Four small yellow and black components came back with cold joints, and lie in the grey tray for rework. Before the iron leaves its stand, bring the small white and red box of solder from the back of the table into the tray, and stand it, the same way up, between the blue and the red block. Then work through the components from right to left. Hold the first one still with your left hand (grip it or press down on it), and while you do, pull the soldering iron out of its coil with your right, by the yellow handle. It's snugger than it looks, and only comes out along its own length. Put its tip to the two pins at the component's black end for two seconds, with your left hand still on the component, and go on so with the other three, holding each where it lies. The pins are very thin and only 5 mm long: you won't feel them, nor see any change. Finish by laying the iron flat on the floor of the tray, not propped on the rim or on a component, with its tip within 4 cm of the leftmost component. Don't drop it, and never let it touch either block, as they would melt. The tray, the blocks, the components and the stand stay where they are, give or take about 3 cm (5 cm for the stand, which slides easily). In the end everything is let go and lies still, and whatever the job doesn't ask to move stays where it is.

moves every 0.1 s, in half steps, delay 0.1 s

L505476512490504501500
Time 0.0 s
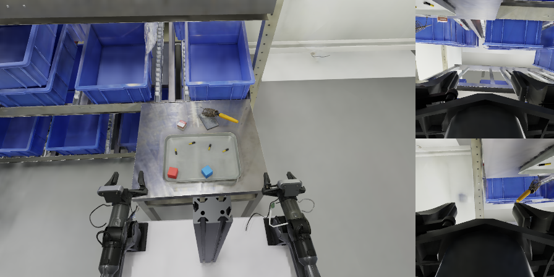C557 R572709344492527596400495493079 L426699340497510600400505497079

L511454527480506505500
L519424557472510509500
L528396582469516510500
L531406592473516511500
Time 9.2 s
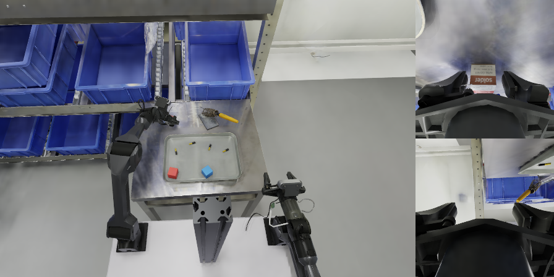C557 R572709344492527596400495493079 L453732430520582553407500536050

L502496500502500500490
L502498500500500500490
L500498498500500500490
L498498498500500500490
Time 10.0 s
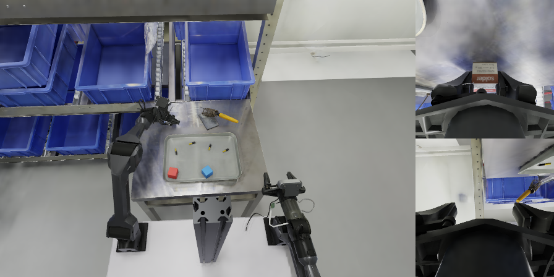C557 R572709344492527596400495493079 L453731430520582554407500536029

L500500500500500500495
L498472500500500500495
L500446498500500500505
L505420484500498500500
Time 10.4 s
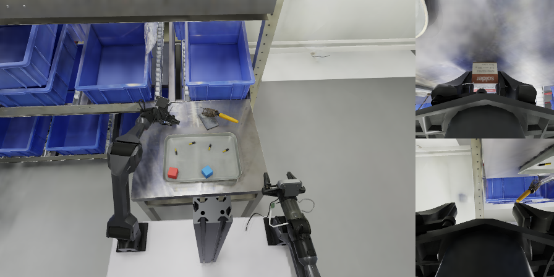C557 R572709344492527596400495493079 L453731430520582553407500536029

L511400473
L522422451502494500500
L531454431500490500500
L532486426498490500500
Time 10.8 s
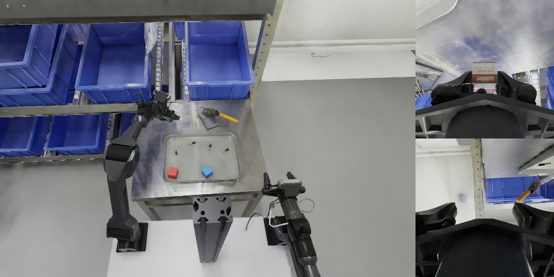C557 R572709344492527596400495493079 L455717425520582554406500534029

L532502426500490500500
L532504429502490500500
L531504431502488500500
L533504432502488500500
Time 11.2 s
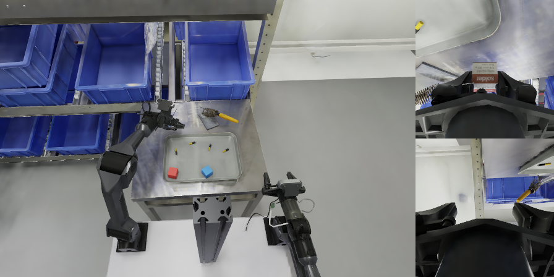C557 R572709344492527596400495493079 L461716410517583554404501528029

L532506429502490502500
L532508429502490502500
L532510429502490502500
L532512429502490502500
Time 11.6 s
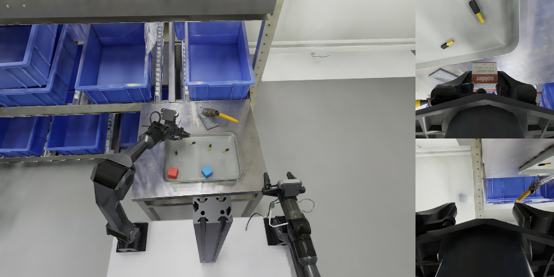C557 R572709344492527596400495493079 L466715397513582555402501522030

L529514431500492504500
L529516431500492504500
L530518429498492506500
L526522427498490508500
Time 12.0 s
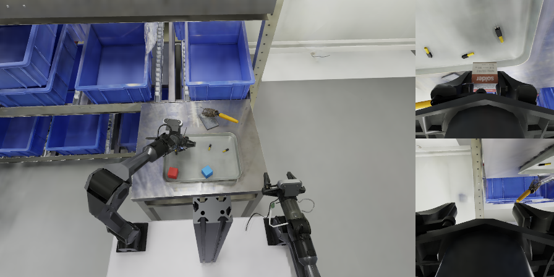C557 R572709344492527596400495493079 L473714385512581557401503516030

L522522425496490510500
L518524425497488510500
L516524427497488512500
L514532427497488514500
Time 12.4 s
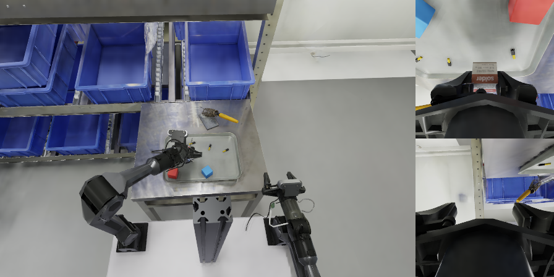C557 R572709344492527596400495493079 L479714371511581557401506511030

L512536430497488516500
L505538440499488518500
L494548464501492518500
L485556485501494520500
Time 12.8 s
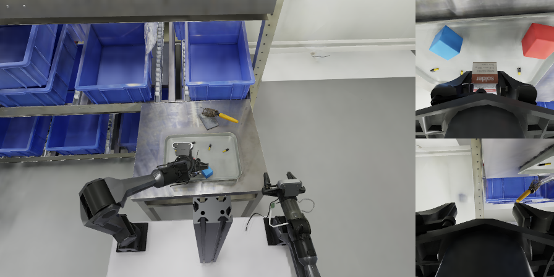C557 R572709344492527596400495493079 L485717359510582556400508505030

L478560499503496520500
L482554503503498522500
L482554505503500522500
L480550509501500522500
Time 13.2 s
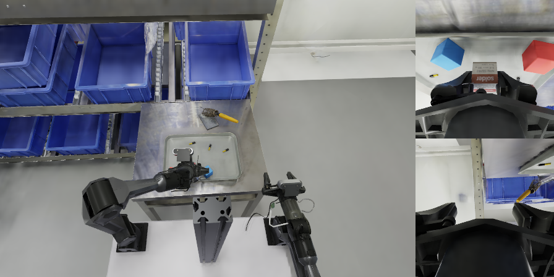C557 R572709344492527596400495493079 L485721356509582557400509503030

L477550511501500522500
L477548511503502522500
L475546511503500522500
L473546511503500524500
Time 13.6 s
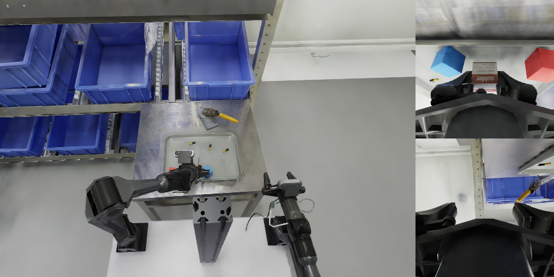C557 R572709344492527596400495493079 L486724356510582557401510503030

L473542511503500524500
L471538511503500524500
L473532511503500522500
L473530511503500524500
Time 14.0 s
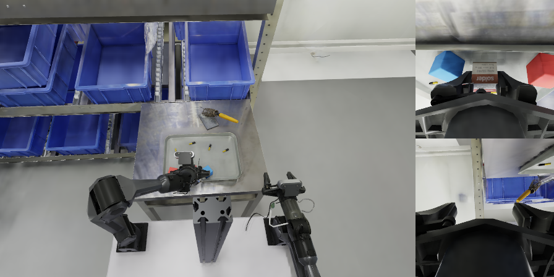C557 R572709344492527596400495493079 L486726356510582557401510503030

L473528511503500524500
L473528511503500524500
L476520509503500520500
L482512507501498514500
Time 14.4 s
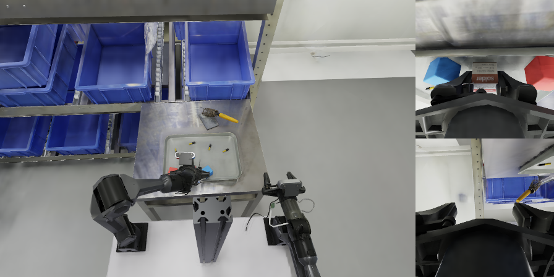C557 R572709344492527596400495493079 L485729357506582557400505504030

L488504505502498508500
L494502502
L498500502
hold
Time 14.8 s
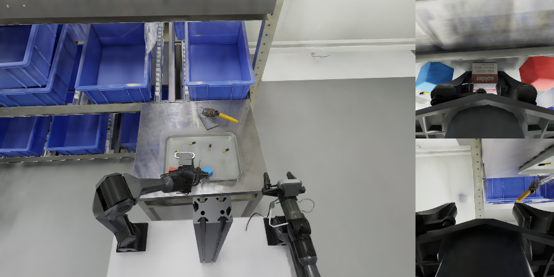C557 R572709344492527596400495493079 L483730357502582557400500504030

hold
L500498500500500500522
L500498500500500500522
L500500500500500500513
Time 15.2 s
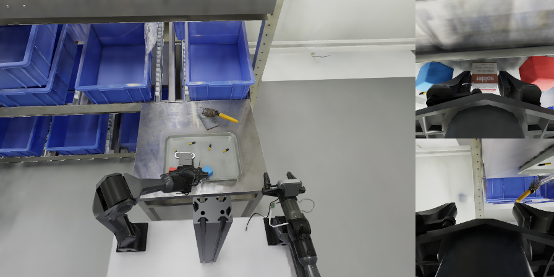C557 R572709344492527596400495493079 L483730357502582558400500504044

hold
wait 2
L500472500
L502444500
R496470508492496496500 L506418504500506498500
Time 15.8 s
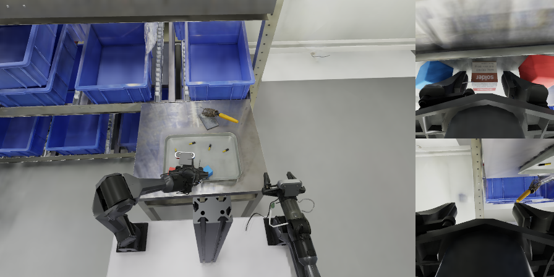C557 R572709344492527596400495493079 L483729357501582558400499503050

R491440514484494491500 L510404506502510496500
R485412527481490489495 L519428511502518496500
R480392537485490487495 L527458517502524496500
R480394543485488487500 L535478524504530494500
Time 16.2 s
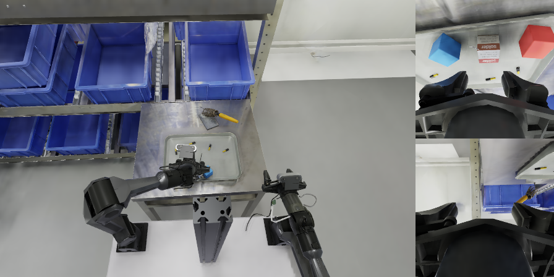C557 R571704346490538592401497490076 L485717358504582558400499509050

R486420533491492490500 L533486520504524492500
R482426541491490490500 L541486520504526490500
R478428549487488489500 L545488522504530490500
R471420561485486489500 L551490527504534490500
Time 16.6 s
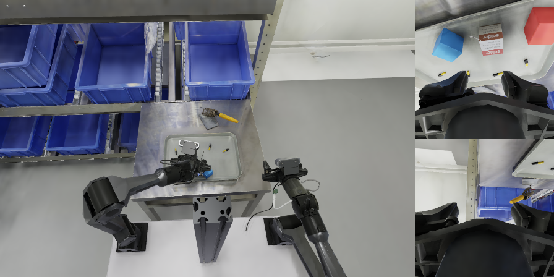C557 R568694352488548587401503485074 L488715361511581558402498521050

R476432547492488494500 L545492520504528490500
R475438551492488494494 L547490520505528488495
R471442559490488494494 L551490523507528486495
R467438568486486493500 L557488529507534486500
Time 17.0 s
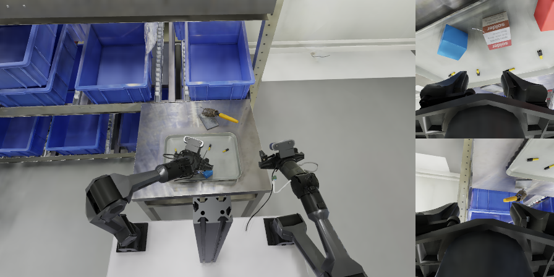C557 R564687361484557581403506477070 L492716364519581556406497535048

R473444553492488496500 L549486522507526484500
R467452552492486496500 L551484523507528484491
R463456558492484496500 L555482527509528482491
R456454570490482494500 L561478531509534482495
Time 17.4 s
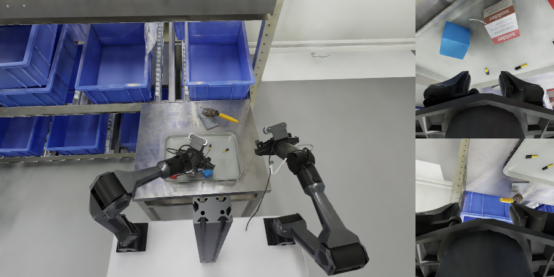C557 R559684371482566573405508470069 L496718367526581552412497548040

R465458550494486496500 L553476527509526480500
R464464548494486498494 L553472529511524481491
R457468552492484498494 L554470533513524479491
R451468564490480497500 L558466541515526479495
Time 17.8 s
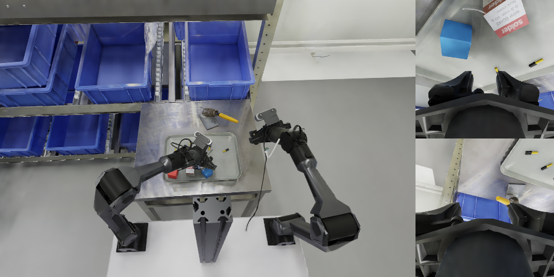C557 R554683382480573566408509462065 L501720369534582546421498561032

R460466544496484498500 L550464537513518477500
R460470540496484500500 L548462540515518477491
R456472544496482500500 L548460544515518477491
R449476554494478500500 L552458551517520479495
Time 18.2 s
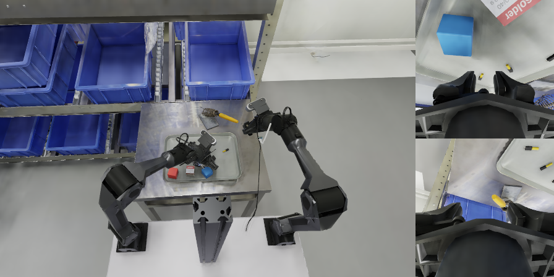C557 R548686392477579557412508453064 L507721370543581539432501573024

R458470534498482500500 L540458546517512481500
R458474530498482500495 L536460546515512481491
R454476532496480502495 L538462548515514483491
R446480539494478502500 L542462550515518483495
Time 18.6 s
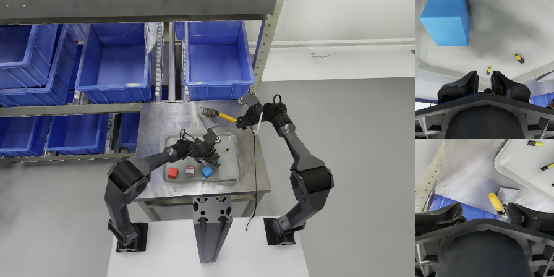C557 R542692402474583549417507445060 L513721373552579533444502583016

R457472524498482502500 L532462544513510483500
R457474518498482502500 L532462544513510483494
R455474518500480504500 L532462544511510483494
R455472518498480504500 L534460544511510483500
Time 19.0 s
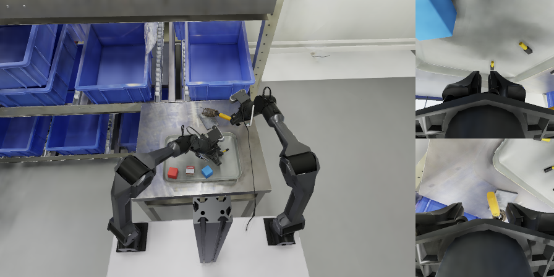C557 R536700410472587540422504437059 L518722377558577526457501590007

R457468512500482504500 L530458542511508485500
R468450498502486506500 L522458535509502484500
R472442495504488506500 L518464531507498484495
R474438493506488508500 L515470529507494484495
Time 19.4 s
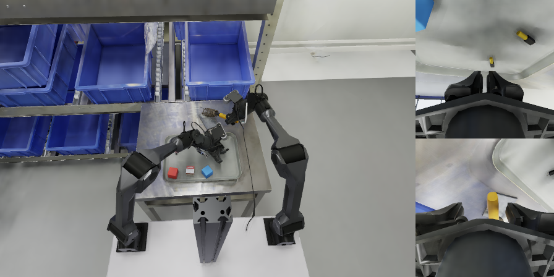C557 R531708415471590533427502432059 L521723379561576521467500595003

R476438491506488508500 L515472527507492484500
R477436487506490506500 L515470527505492484500
R479430487506490506500 L515466529507490482500
R479428487506490506500 L513464529507490482500
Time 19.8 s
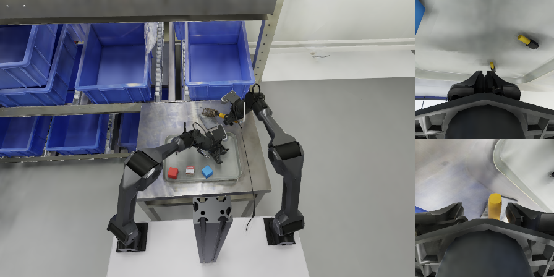C557 R529712417470590530429500429059 L522727380562576519471500596000

R481426485506490508500 L513464529507490484500
R481426485506490508500 L510466531505490484500
R481422483508492508500 L510462531505488484500
R485418481508494508500 L509456526505488484500
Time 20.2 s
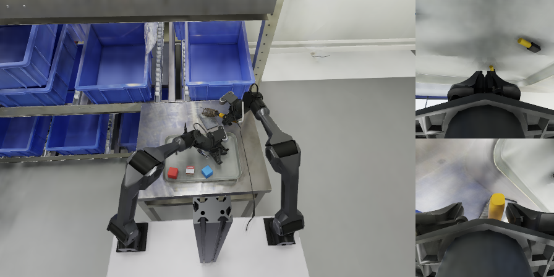C557 R527714418469591528431499427059 L523729380563576517473500596000

R487414479510494508500 L509452524505488484500
R487410479510494508500 L509450524505486484500
R487410479510496508500 L509450522505486484500
R487410479510496508500 L509450522505486484500
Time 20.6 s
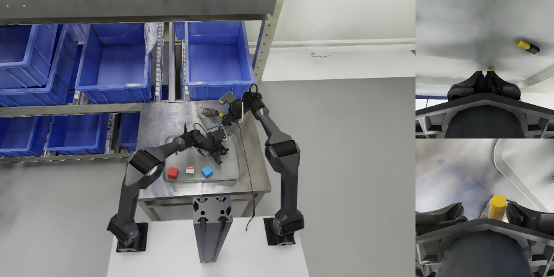C557 R527715419469591527432499427059 L523729381563576517474500596000

R487410479510496508500 L507454522505488486500
R491416482510496506500 L505462518504490490500
R495432486508498506500 L503474512504494494500
R498458492506498504500 L502486504
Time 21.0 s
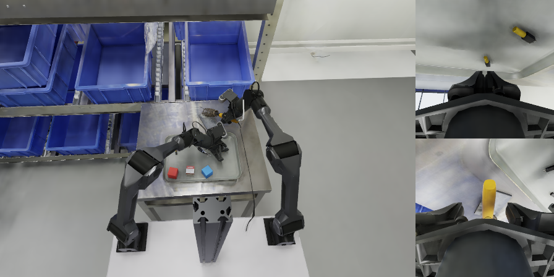C557 R526709417467590528433499426059 L524725383566572521469501595000

R500484496 L500496500
hold
hold
R502504502
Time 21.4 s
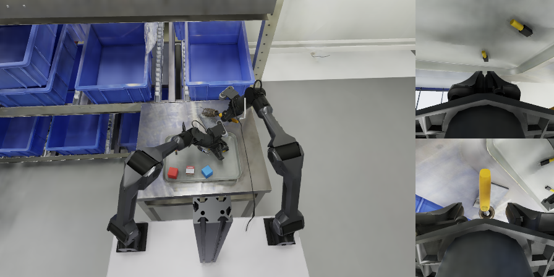C557 R525703416465589530434499425059 L524723384567571523468500595000

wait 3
R494512506498500498495 L500518498
R488522509496500496495 L500532498
R487522511 L500532498
R490526509496502496494 L500536498
R492524510498502496494 L498538496
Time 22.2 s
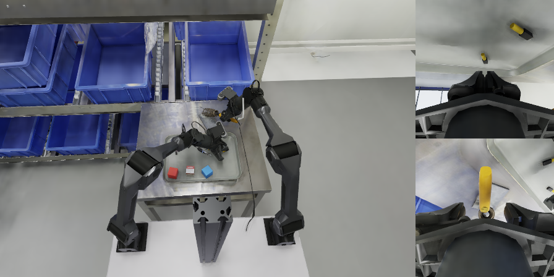C557 R524706417465589529434499425053 L524725384567570524467499594000

R494522510 L498538496
R496516510 L498534496
R495512512502502498491 L498532496
R495512514502504498491 L498532494
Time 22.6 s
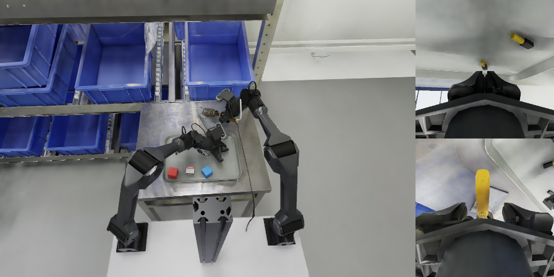C557 R522709417466590528435499424047 L524728384567570525467499594000

R495516514502504498495 L496534492
R495516516 L496534492496504502500
R497510514 L496528492496504502500
R499504510 L498524492496504502500
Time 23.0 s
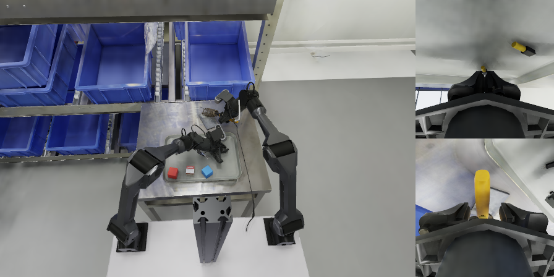C557 R522711418467590527434498425040 L524730384567570525467498594000

R500500508 L498522492496504502500
R500500508 L498522492496504502500
R500500508 L498522492494502502500
R502500508 L496522492494502502500
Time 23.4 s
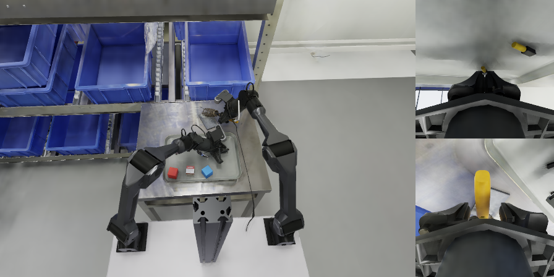C557 R521712418467590528434499425040 L524730384568569525467498595000

R502500506502502498460 L496520494496502504500
R500500506502500500460 L496518496
R500498504500500500475 L496516496
R500498502500500500482 L496516496
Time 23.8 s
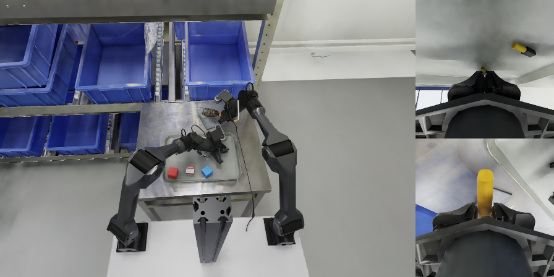C557 R522712419468590529434500425019 L524730384568569525467498594000

R500500502500500500482 L496516496
R500500500500500500482 L498514496
L498512496
L498512496
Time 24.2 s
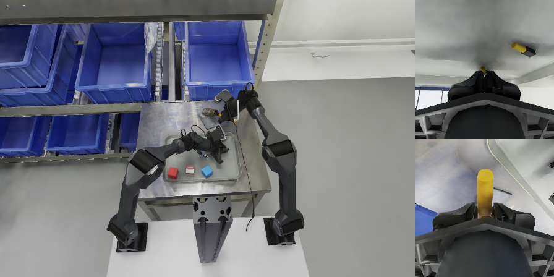C557 R521712419468590529434500425019 L524730384568569525468498595000

L498512496
L498512496
L498510496
L498510496
L498510496
L498510496
L498510498
L498510496
L498510496
L498510496
L498510496
R500496500 L498510496
R500492500 L498510496
R513488489 L498510498
R525484477 L498510496
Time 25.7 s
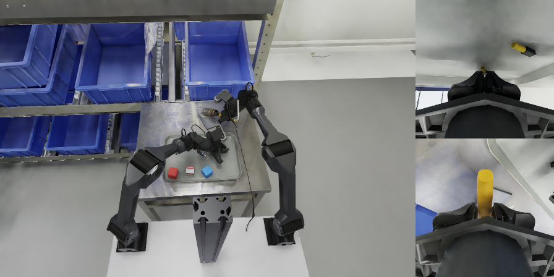C557 R521712419468590529434500425019 L524730384568569525468498595000

R540480464 L498510496
R548476456 L498510496
R557474451 L498510496
R561474447 L498510496
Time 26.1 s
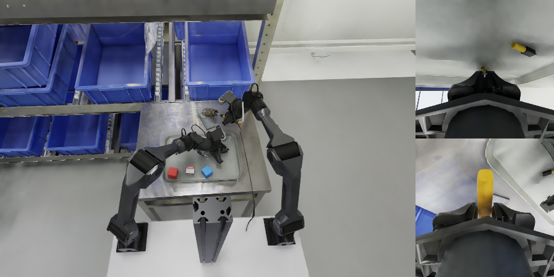C557 R526710415468590528433500426019 L524730384568569525468498595000

R563476445 L498510496
R563476445 L498510496
R561478445 L498510496
R561480445498500500490 L498510496
